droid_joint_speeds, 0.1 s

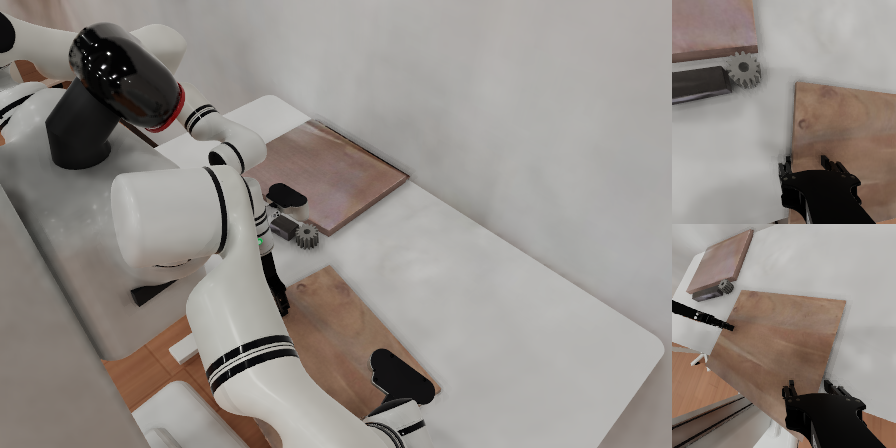R joints -24 63 -125 -96 98 37 -35, 107 -331 39, 17 37 -91, 17 -92 -35, 59. L joints -72 -112 159 76 -67 -55 -81, 217 -40 26, -3 -19 -98, -14 -97 19, 59. Camera -174 -562 894, 52 47 -71, 68 -73 1

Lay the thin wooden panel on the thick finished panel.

[-1.06, 0.85, 0.81, 0.73, 1.20, 0.63, -2.59, 0.00, 0.12, 0.01, -0.06, 0.03, 0.05, -0.02, 0.02, 0.00]
